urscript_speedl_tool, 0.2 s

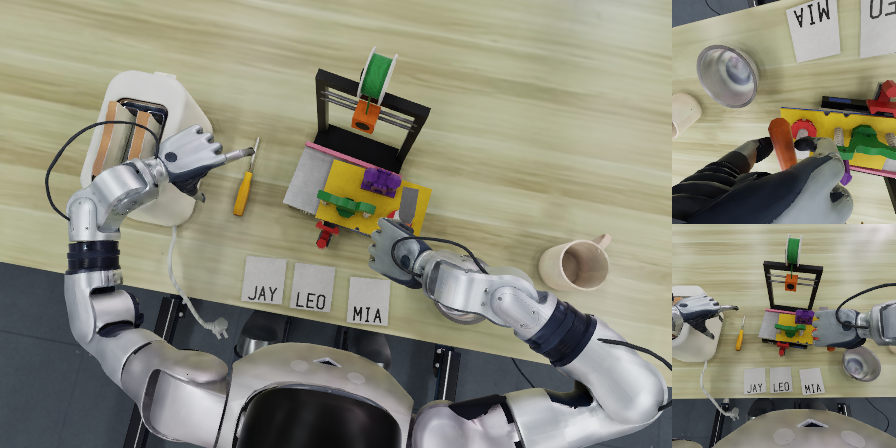R 106 629 64, 29 95 10, -91 24 34, 18, tips -5 79 132, -3 111 131, -11 81 86, -26 81 86, -39 85 77. L -173 675 200, 23 97 -5, 74 -14 66, 91, tips -8 43 135, -11 156 125, 12 82 88, 27 82 88, 40 86 80. Camera 819, 2 98 17, 100 -2 0

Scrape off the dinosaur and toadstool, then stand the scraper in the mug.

speedl(in_tool([0.083, 0.120, -0.046, 0.02, 0.08, 0.05]), a=5) # right
rq_move(255) # right
set_thumb([0.000, 0.000, 0.000]) # right
set_index([0.000, 0.000, 0.000]) # right
set_middle([0.000, 0.000, 0.000]) # right
set_ring([0.000, 0.000, 0.000]) # right
set_little([0.000, 0.000, 0.000]) # right
speedl(in_tool([0.000, 0.000, 0.000, 0.00, 0.00, 0.00]), a=5) # left
rq_move(0) # left
set_thumb([0.000, 0.000, 0.000]) # left
set_index([0.000, 0.000, 0.000]) # left
set_middle([0.000, 0.000, 0.000]) # left
set_ring([0.000, 0.000, 0.000]) # left
set_little([0.000, 0.000, 0.000]) # left
